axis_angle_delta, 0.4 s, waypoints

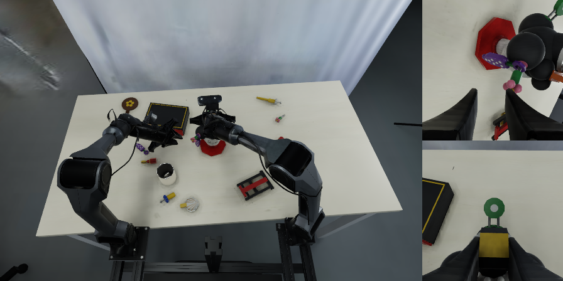R 409 -20 186, 70 0 -71, 0 -100 0, 22. L 338 120 151, 20 -64 -75, 34 -67 66, 23. Camera -161 4 934, 53 -2 -85, -5 -100 -1

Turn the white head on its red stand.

right position: -0.2 -1.1 0.2; rotation: 0.00 0.00 -1.00 19.7; gripper: 1.1
left position: 0.0 0.0 0.0; gripper: 2.3
